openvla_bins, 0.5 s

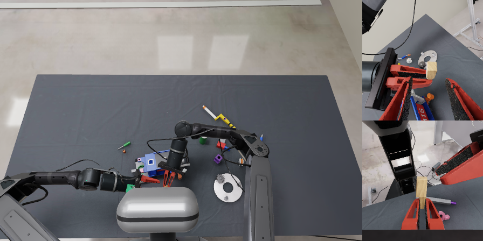R -56 253 952, -27 96 12, -95 -28 15, 10. L -98 248 915, 91 21 35, -26 96 11, 41. Camera 1208, 2 -45 -89

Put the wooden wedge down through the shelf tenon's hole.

128 128 128 128 128 128 0 138 133 132 130 130 129 106
